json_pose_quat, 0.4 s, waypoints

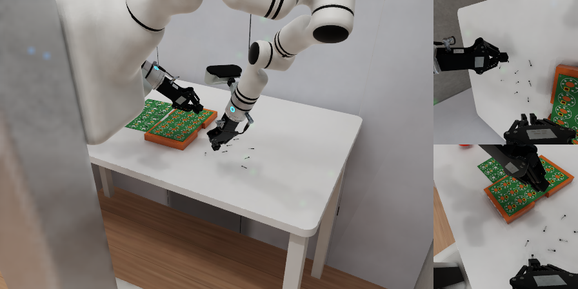R 250 -168 52, 10 43 -90, 86 -49 -14, 2. L 341 -65 102, 42 -64 -64, 1 71 -70, 11. Camera -561 -571 642, 75 37 -54, 44 -90 0
{"right": {"position": [0.250, -0.168, 0.052], "rotation": [0.167, -0.850, -0.475, -0.152], "gripper": 0.002}, "left": {"position": [0.341, -0.065, 0.102], "rotation": [0.199, -0.076, 0.903, -0.373], "gripper": 0.011}}

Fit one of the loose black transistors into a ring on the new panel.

{"right": {"position": [0.312, -0.131, 0.064], "rotation": [0.229, -0.752, -0.575, -0.227], "gripper": 0.000}, "left": {"position": [0.341, -0.066, 0.102], "gripper": 0.010}}
